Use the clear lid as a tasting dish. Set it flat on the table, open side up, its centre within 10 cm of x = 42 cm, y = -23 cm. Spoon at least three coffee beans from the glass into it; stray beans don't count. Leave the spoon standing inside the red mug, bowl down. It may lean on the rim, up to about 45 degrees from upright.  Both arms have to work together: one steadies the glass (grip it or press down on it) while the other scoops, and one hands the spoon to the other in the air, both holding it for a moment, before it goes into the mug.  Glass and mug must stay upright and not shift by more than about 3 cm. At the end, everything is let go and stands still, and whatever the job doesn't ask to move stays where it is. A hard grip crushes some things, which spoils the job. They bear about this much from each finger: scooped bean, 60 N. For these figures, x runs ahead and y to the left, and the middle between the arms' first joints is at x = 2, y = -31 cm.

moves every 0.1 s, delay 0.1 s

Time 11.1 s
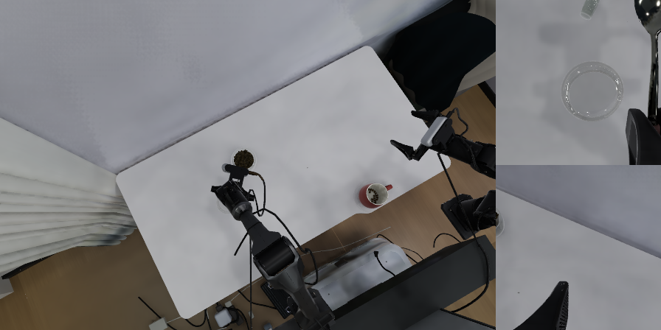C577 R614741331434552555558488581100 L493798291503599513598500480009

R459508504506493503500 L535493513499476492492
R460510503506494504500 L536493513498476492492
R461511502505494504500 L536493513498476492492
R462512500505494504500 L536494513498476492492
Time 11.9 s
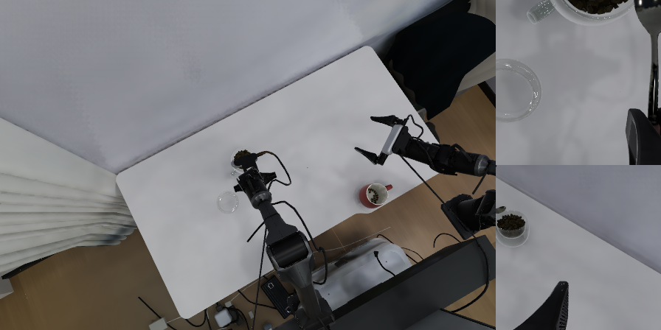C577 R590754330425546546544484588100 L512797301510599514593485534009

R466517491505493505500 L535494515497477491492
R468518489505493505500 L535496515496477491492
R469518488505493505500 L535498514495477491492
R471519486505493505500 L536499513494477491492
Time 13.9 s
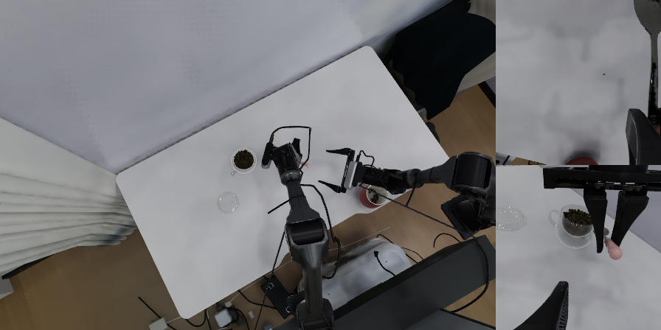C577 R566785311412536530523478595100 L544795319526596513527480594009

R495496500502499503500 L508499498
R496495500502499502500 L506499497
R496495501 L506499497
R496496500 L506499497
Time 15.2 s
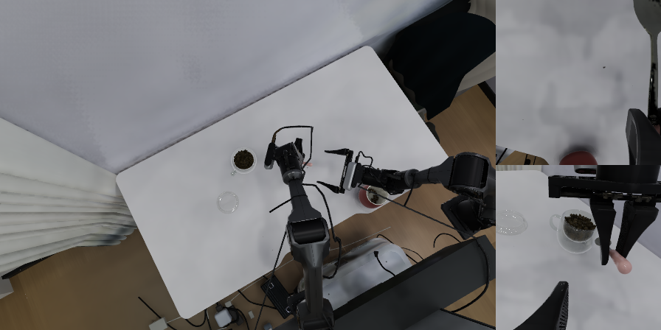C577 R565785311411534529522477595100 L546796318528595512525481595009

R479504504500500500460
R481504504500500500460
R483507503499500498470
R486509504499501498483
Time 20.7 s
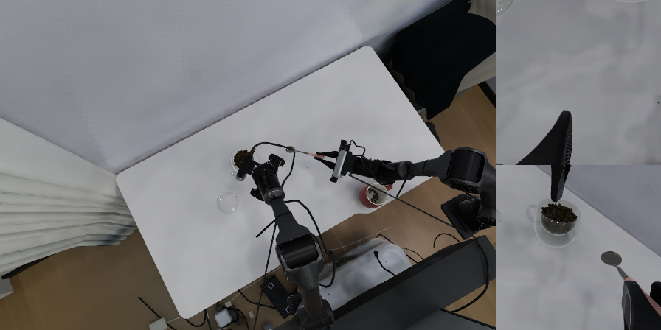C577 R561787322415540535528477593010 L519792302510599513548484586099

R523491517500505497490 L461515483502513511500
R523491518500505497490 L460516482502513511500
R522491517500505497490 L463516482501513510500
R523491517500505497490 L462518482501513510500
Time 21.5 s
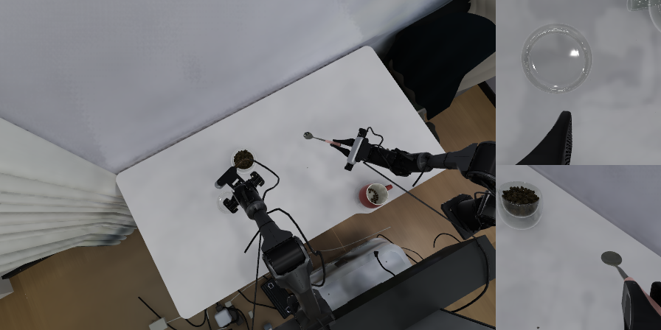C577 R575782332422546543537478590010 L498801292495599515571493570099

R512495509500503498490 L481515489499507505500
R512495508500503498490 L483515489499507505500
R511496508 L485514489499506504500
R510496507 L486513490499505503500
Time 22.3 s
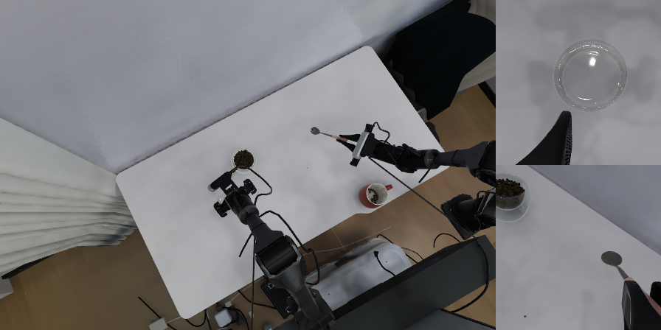C577 R580781335425549545539478589010 L490806288490598515579498561099

R507496506 L491510492499503502500
R506497505 L493509493
R504498503 L495507494
R503498502 L496506496
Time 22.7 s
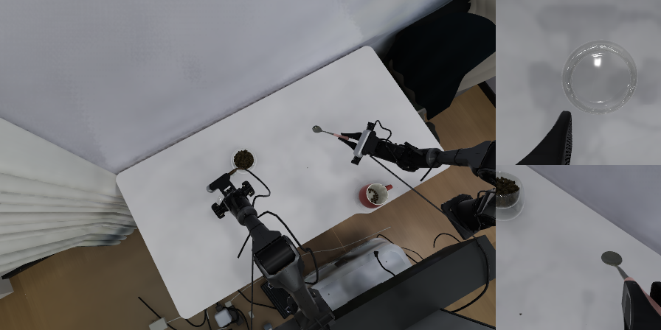C577 R581780336426549546540478589010 L489807287489598515580500559099

R502497501 L497505496
R502497501 L497505496
R502498501 L497505496
R502499501 L497505497
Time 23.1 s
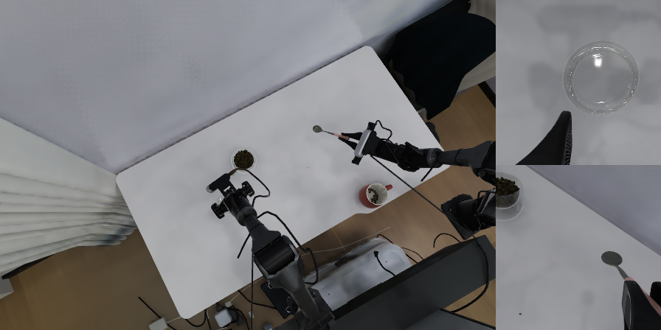C577 R581780336426549546540477589010 L488808287489598515581500559099

L498504497
L499502498
hold
hold
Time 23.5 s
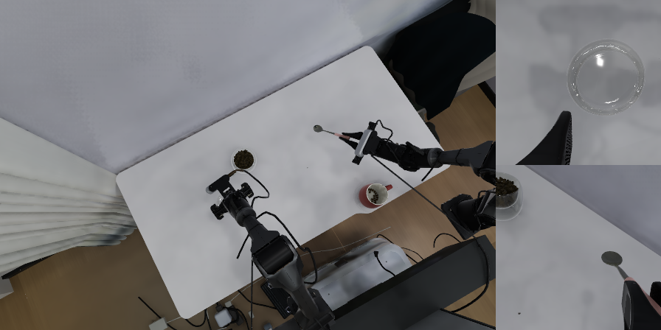C577 R582780336426549546541477589010 L488809286489598515581500559099

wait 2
L495514499
L491525497
L488530497500499500500
L489524499
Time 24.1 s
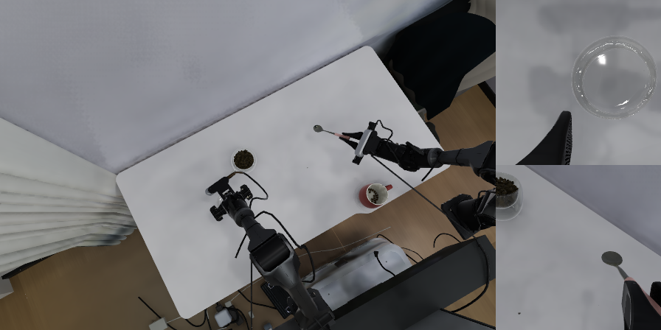C577 R582780336426549546541477589010 L487814285489599513581501558099

L491518503
L494514506
L495513506
L496511505
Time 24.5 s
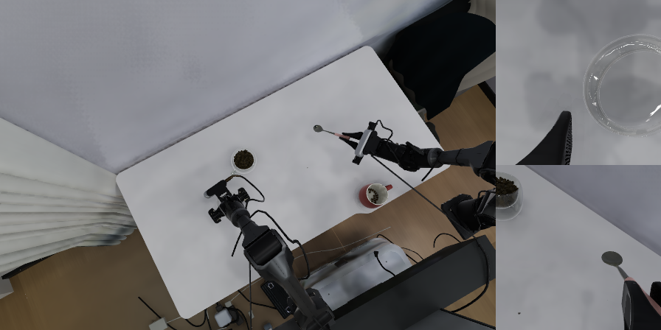C577 R582780336426549546541477589010 L485822284489599513581501558099

L496508505
L496506506
L496506507
L496506507
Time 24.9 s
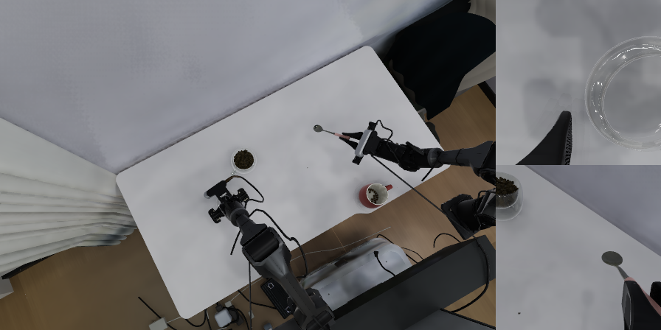C577 R582780336426549546540477589010 L484825284489599513581501558099

L496505507
L497502506
L497500505
L498498505
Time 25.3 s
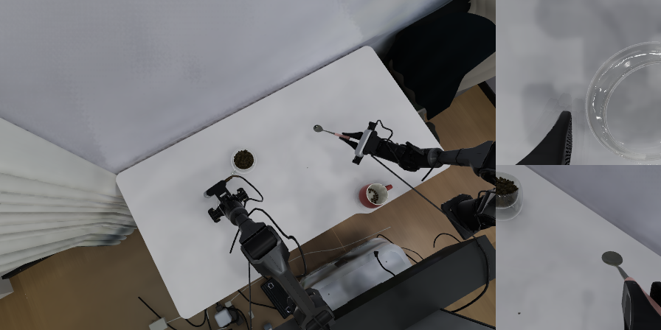C577 R582780336426549546540477589010 L484828284489599513581501558099

L498498505
L498498505
L498498505
L499498503
L499499502
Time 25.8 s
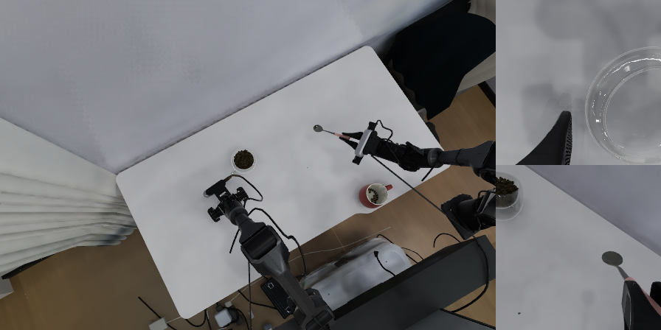C577 R582780336426549546540477589010 L483827285489598514581501559099

hold
hold
hold
hold
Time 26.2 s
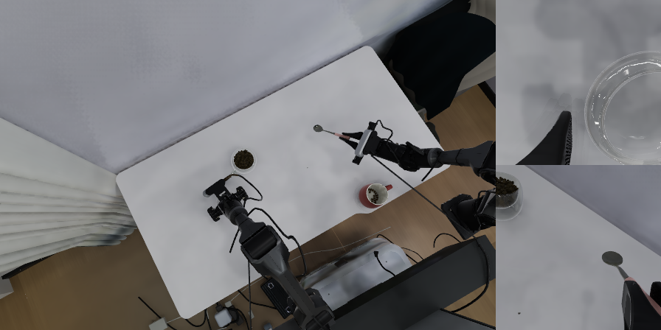C577 R582780336426549546540477589010 L483827286488598514581501559099

hold
L501500499500500500460
L500500499500499500460
L500500499500499500474
L501502498499500500485
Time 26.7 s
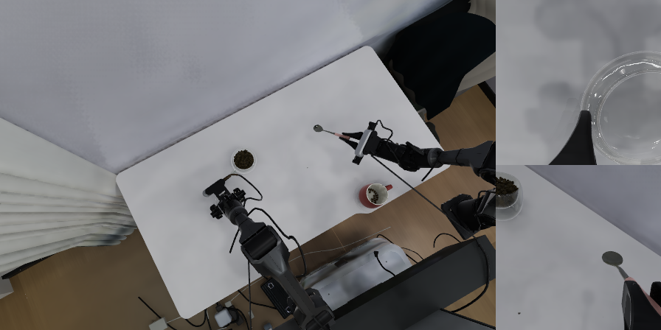C577 R582780336426549546540477589010 L483827286488598515581501559074

L501501498500500500485
L501501499500500500485
L501501499
L501501498
L501501499
L501501499
L501501499
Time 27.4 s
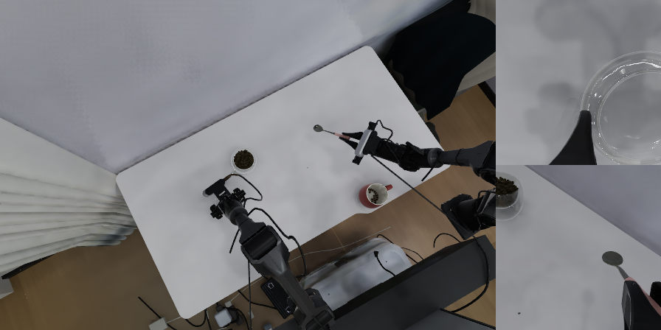C577 R582780336426549546540477589010 L483827286488598515580501559074

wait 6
L503490500
L505479501
L518470509
L529461521
L537466527501506500490
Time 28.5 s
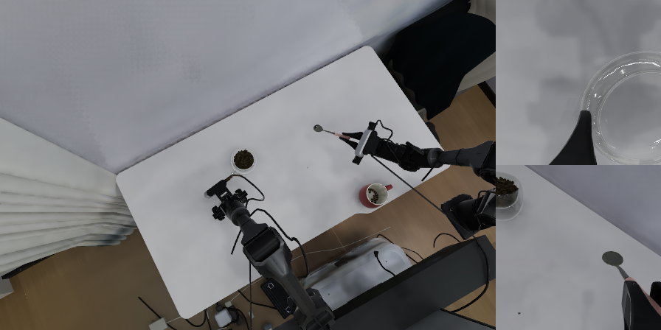C577 R582780336426549546540477589010 L486823285489598513580501561074

L540474526501510500490
L540480522501513500490
L529485516501510500490
L529486517501512501490
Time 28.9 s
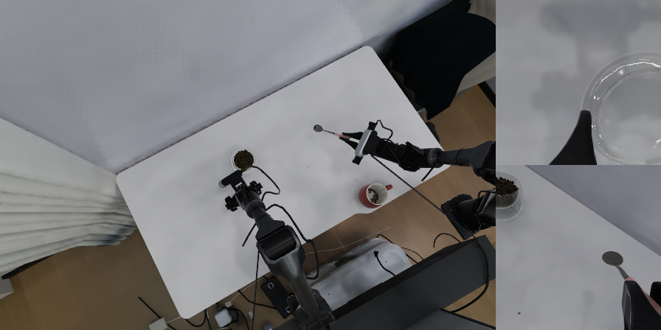C577 R582780336426549546540477589010 L499817292491599514585500553074

L532487519501513501490
L539487521501516501490
L530487517501513501490
L528489520502513501490
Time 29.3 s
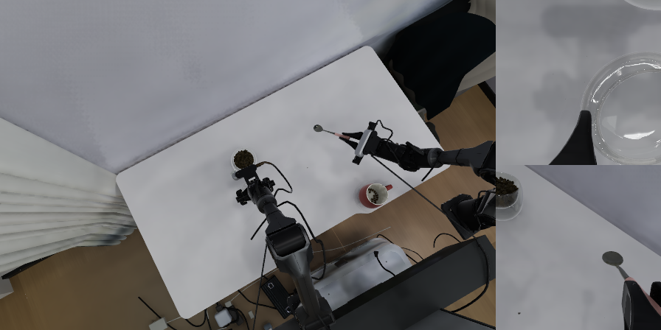C577 R582780336426549546540477589010 L509816296493599515591500541074

L529491525502513501490
L534492531502515501490
L527493526502512500490
L526496526501512500490
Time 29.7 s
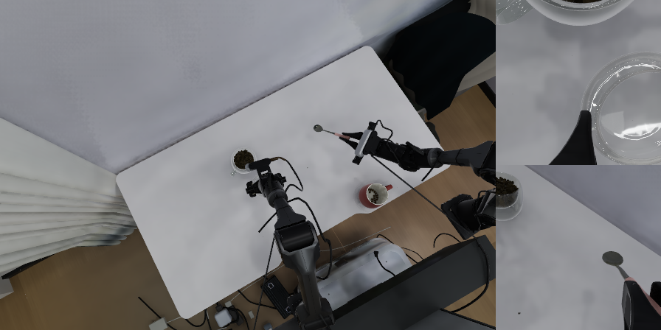C577 R582780336426549546540477589010 L519815302494598517596501528074

L527498529501512500490
L532499534501514500490
L527497528501511500490
L527500525501509500490
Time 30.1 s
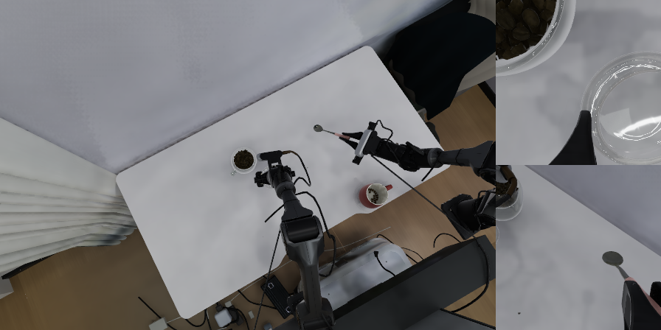C577 R582780336426549546540477589010 L527817310496598517599501514074

L526503523501506500490
L526504523502506500490
L518500517502504500490
L513501514
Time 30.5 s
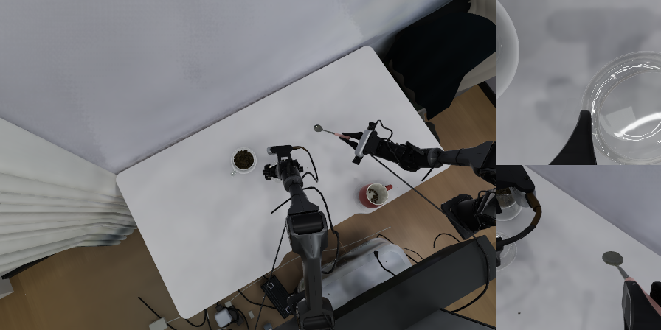C577 R582780336426549546540477589010 L535821315498598517600501507074

L510503513
L510504513501500500490
L510503513
L508501512
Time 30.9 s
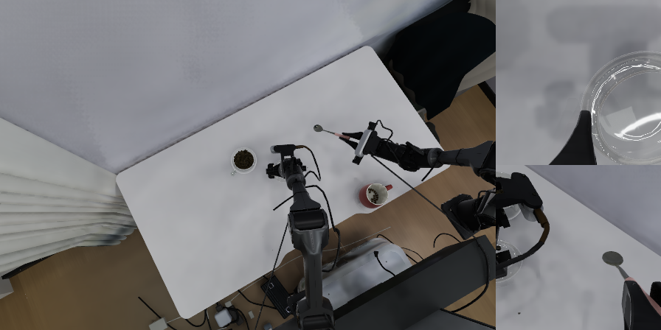C577 R582780336426549546540477589010 L538824317498599517600500507074

L506500510
L505500509
L504500510
L504500510
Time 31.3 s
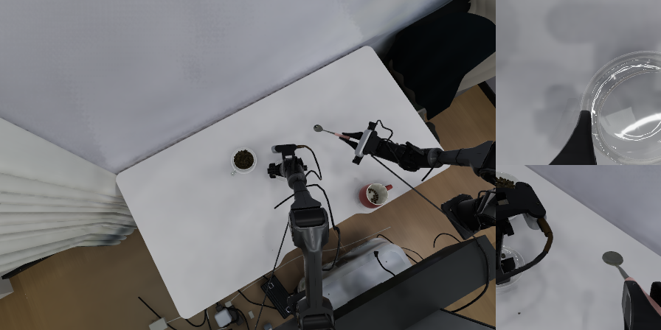C577 R582780336426549546540477589010 L539827318498599516600500507074

L504500509
L504499507
L504499505502500500527
L504499505501500500527
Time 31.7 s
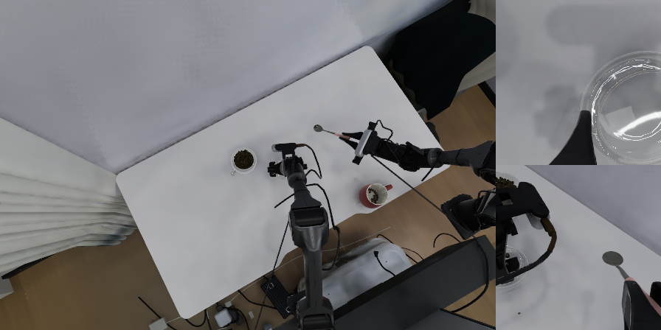C577 R582780336426549546540477589010 L539827319498598517600500507078

L504499505501501500519
L503496506
L503494506
L501495505
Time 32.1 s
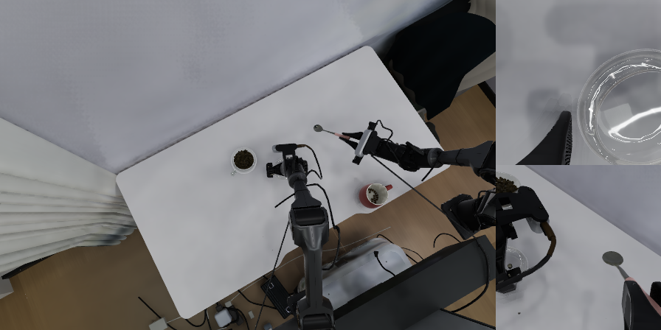C577 R582780336426549546540477589010 L540828319498599517600500508099

L501496503
L500496503
L500497502
L500497501
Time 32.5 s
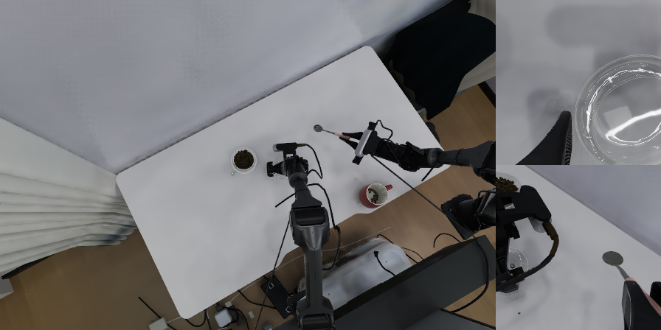C577 R582780336426549546540477589010 L540828320498598518600500507099

hold
hold
hold
L501478494
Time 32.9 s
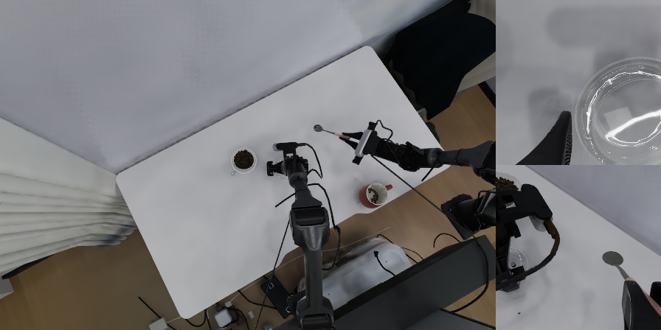C577 R582780336426549546540477589010 L540827320498598518600500507099

L502457490
L492446487499502499500
L482446487498504498500
L470461485497508497500
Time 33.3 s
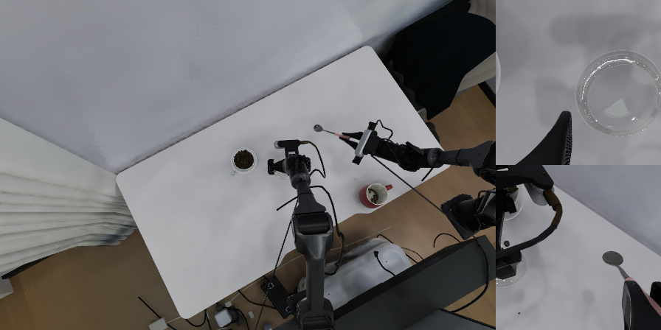C577 R582780336426549546541477589010 L540813319499598520600501504099

L462475484497510495500
L462485485497511494500
L462488487499513493500
L460488490502515492500
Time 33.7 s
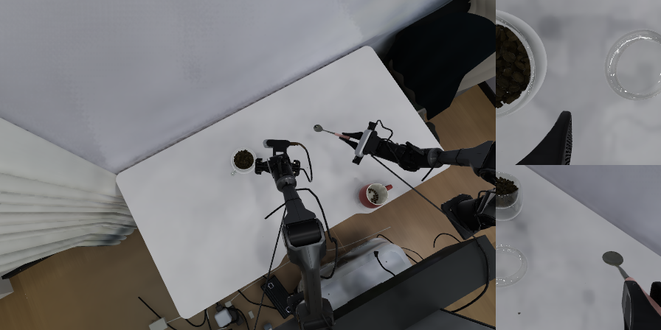C577 R582780336426549546540477589010 L528803314505598516600496492099

L468490493503513493500
L467492494506513493500
L464494494507514492500
L474497496506511494500
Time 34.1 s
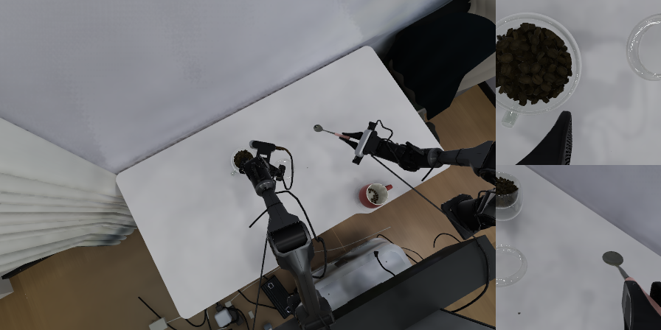C577 R582780336426549546540477589010 L517799312516597519596489476099

L471501495508511494500
L469505495509512494500
L466507496512516494500
L463507495514515495500
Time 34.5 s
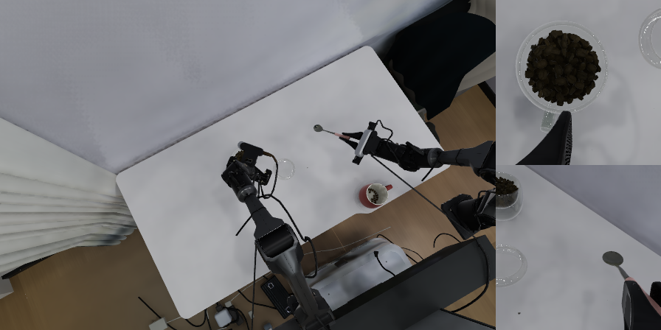C577 R582780336426549546540477589010 L506798312524593526591488460099

L475507496510510496500
L480508498510509497500
L482508499509508498500
L482509499510508498500
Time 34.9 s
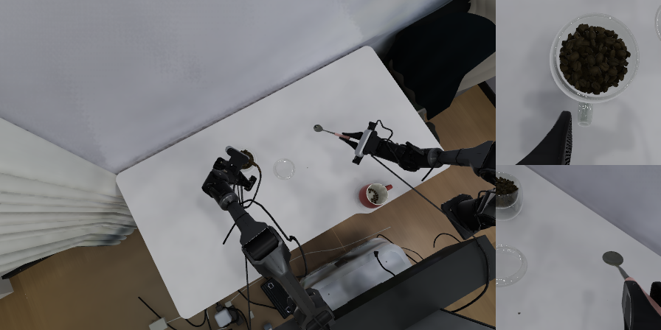C577 R582780336426549546540477589010 L497799311530589535584492447099

L487508498507505498500
L489508498506503498500
L490508499505503498500
L491508500505503498500
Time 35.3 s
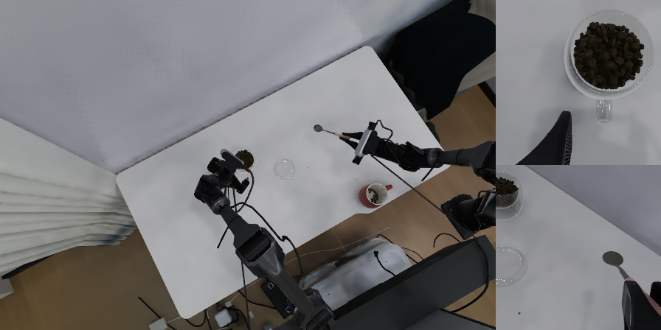C577 R582780336426549546541477589010 L492800311533586540580498440099

L492509499504503498500
L491509499504502498500
L492509499504502498500
L492508499504502498500
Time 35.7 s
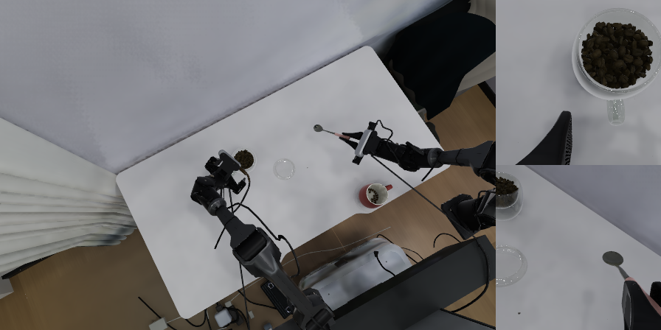C577 R582780336426549546541477589010 L489802311534584543577502436099

L495507498503501498500
L497506497
L499505498500499497500
L500505498500498497500
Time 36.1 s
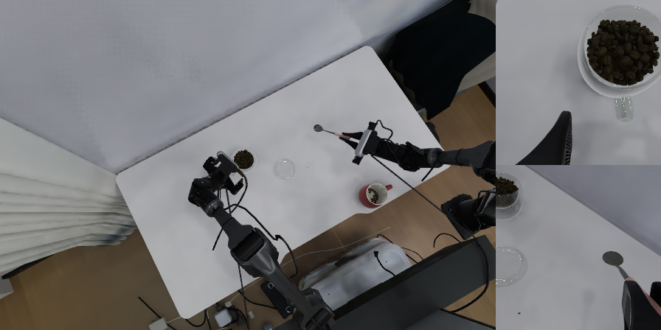C577 R582780336426549546541477589010 L488802312535582545575505434099

L500505497499498497500
L500505497499498497500
L500505497499498497500
L500504498
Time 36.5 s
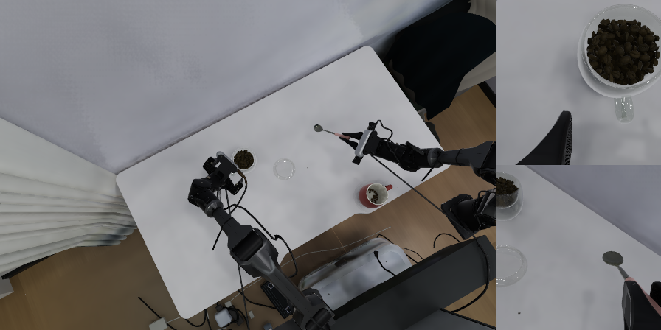C577 R582780336426549546541477589010 L488803311535582545575504434099

hold
hold
hold
hold
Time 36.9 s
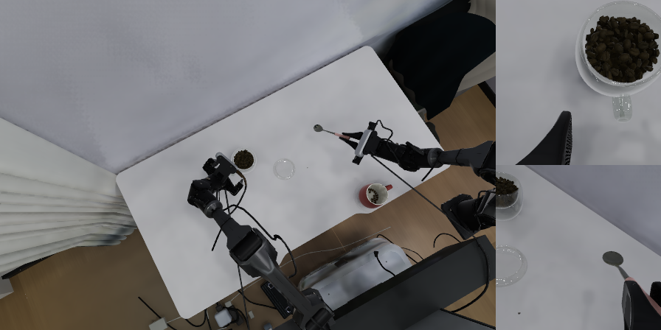C577 R582780336426549546541477589010 L488804311536581545576502435099

R486501493502496500490 L499510500500500501460
R473502487504493500490 L497520499501499501460
R462503482506490500490 L496528499501498501460
R468502484505491500490 L495524499501498502475
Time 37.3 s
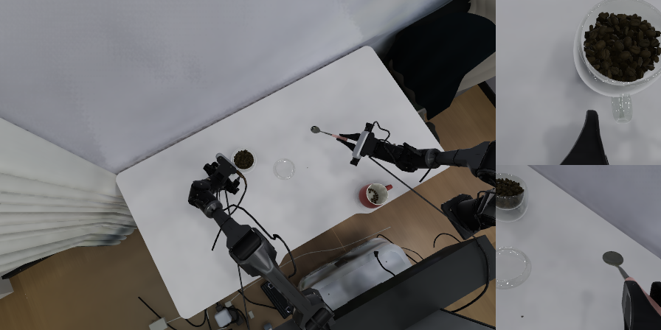C577 R578780334424548544537475590010 L488807311537581545577501436059

R468503485505492500490 L496521499500498501488
R464503484506491500490 L498520499
R459504482507490500490 L498521499499498501500
R469504485505492500490 L497515500
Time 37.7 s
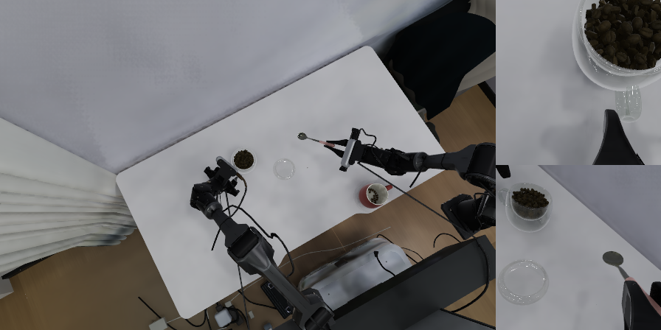C577 R567781329420545539527470591010 L488814310537581546578500437041

R469506485505492500490 L497512502
R465507484506492499490 L499511503
R460507481508491499490 L499512505
R469506484506492499490 L498509504
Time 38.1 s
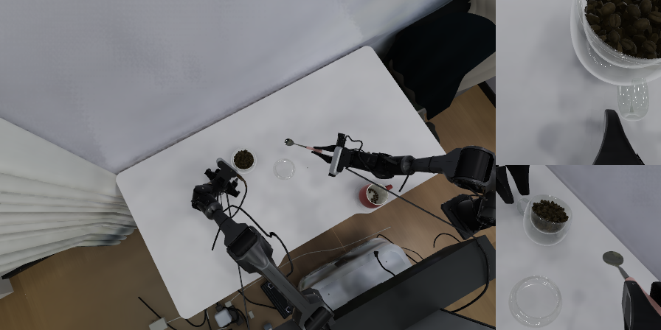C577 R556782324416543534519464591010 L488818309536581545579499439041

R469506484507492500490 L500506507
R465508484508492500490 L501503510502501503500
R460509483510491500490 L502503513502502503500
R469507485508492499490 L503502511502502503500
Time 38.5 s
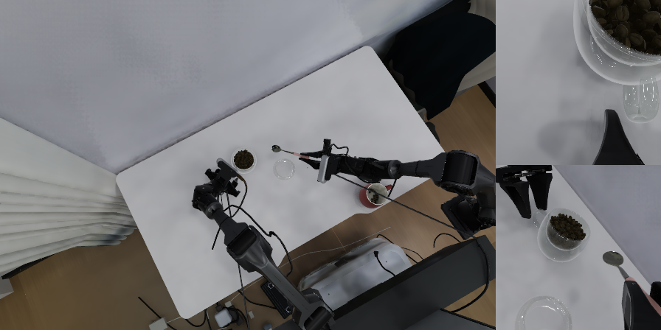C577 R545785319413540530510456589010 L488821310536581546579500439041

R468508486509492499490 L502502507501502502500
R464510488511492499490 L501501505
R467509490511492499490 L501501504
R469510495511494499490 L502500503
